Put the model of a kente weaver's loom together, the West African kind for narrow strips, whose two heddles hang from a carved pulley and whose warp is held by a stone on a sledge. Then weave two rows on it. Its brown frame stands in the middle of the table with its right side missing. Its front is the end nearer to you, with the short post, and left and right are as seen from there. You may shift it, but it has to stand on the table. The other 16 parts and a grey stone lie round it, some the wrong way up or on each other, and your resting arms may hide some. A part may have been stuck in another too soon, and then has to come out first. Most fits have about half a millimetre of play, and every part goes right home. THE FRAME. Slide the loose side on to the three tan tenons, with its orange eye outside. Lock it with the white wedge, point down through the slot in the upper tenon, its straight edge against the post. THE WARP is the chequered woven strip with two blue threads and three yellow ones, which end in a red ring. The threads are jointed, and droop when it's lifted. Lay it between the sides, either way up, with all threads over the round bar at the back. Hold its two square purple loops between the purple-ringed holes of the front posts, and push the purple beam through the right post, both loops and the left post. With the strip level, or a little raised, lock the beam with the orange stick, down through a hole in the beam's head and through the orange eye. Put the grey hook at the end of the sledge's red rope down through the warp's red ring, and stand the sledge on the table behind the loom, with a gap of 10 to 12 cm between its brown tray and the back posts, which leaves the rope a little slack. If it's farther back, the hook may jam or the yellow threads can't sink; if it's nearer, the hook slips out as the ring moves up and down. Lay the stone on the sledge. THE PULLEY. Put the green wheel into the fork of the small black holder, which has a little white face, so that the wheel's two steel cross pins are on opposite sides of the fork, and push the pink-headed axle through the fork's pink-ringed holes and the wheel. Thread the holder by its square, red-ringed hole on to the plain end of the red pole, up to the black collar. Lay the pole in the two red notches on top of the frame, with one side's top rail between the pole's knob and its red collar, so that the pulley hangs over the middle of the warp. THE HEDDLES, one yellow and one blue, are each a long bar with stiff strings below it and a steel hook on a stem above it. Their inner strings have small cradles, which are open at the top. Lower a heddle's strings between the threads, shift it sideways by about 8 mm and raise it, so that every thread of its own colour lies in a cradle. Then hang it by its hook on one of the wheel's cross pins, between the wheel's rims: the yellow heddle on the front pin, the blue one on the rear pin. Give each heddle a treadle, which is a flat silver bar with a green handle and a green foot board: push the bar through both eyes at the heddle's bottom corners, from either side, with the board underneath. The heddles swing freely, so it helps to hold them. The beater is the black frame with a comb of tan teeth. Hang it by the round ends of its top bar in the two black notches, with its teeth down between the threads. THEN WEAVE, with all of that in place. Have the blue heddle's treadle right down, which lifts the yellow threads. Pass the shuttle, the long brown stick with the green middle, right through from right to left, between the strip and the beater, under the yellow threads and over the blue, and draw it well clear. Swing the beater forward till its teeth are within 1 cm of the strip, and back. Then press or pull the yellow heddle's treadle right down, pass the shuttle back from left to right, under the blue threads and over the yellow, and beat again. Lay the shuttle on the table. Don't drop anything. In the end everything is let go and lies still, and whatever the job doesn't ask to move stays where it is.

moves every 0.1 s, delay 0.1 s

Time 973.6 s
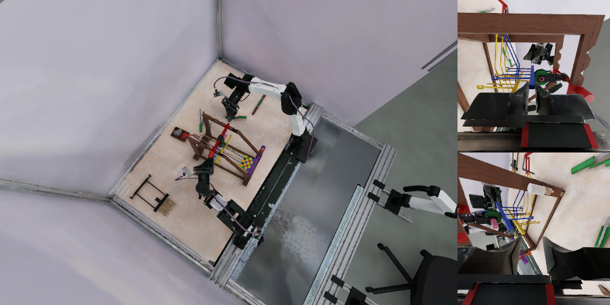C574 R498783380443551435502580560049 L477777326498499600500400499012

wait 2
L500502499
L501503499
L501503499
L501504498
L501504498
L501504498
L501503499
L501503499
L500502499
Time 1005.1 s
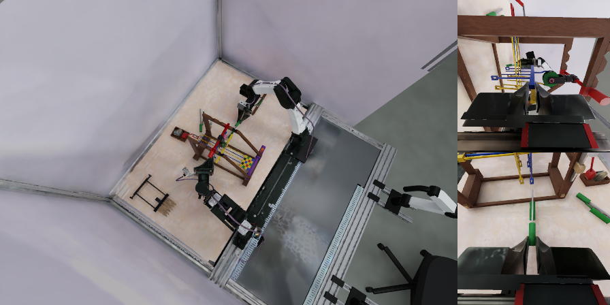C574 R515812388445533424419501559015 L476785326499500600500400500012

R492499491500497499490
R491499492500497499490
R490498493
R489497495501498500490
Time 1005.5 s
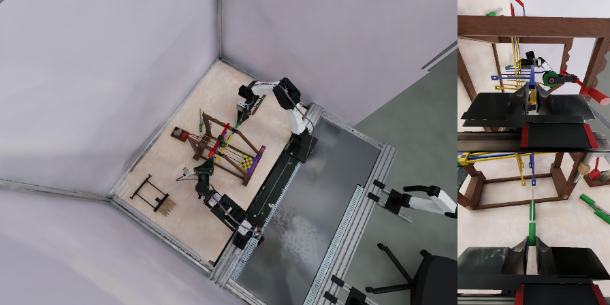C574 R515812386447533422418504557015 L476785326499500600500400500012

R489496496
R489496498502498502490
R490496501502498503490
R491496502503499503490
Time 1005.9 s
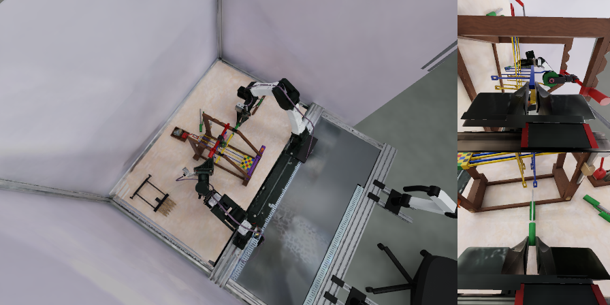C574 R514812384448533421418506556015 L476785326499500600500400500012

R493497502502499502490
R494497500502499502490
R494497500502499502490
R494497500502499502490
R494497500502499502490
R494497500502499502490
R494497500502499502490
R494497501502499502490
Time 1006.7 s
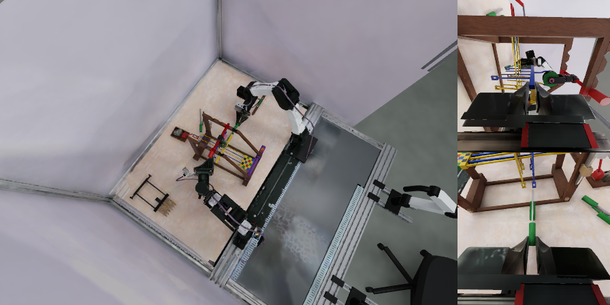C574 R513812384449533421418506556015 L476785326499500600500400500012

R495497502502499502490
R496498503
R498500502
hold
